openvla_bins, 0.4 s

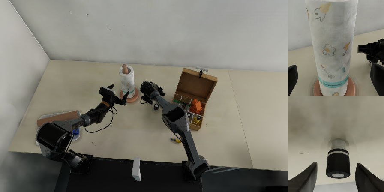R 84 -46 1127, 32 -1 95, -82 -50 27, 50. L -143 -34 961, 43 -61 67, 89 40 -21, 99. Camera 1021, 1 -48 -88

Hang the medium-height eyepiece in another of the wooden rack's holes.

129 128 132 126 129 129 110 128 128 128 128 128 128 254
